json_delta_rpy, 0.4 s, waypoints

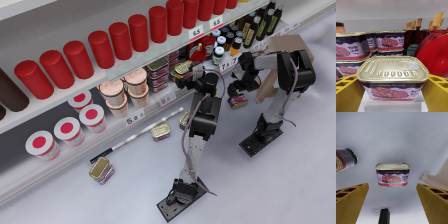R 246 -337 98, 6 -2 -100, -26 -97 1, 94. L 441 -109 235, 100 -2 -7, -2 -100 -2, 92. Camera -108 379 1060, 43 -30 -86, -57 -82 0

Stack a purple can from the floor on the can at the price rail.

{"right": {"position": {"x": -6.2, "y": 1.8, "z": -19.6}, "rotation": {"roll": 1.1, "pitch": 2.1, "yaw": 0.6}}, "left": {"position": {"x": 11.8, "y": -1.8, "z": 12.6}, "rotation": {"roll": -0.3, "pitch": -1.6, "yaw": 0.7}, "grip": 0.73}}
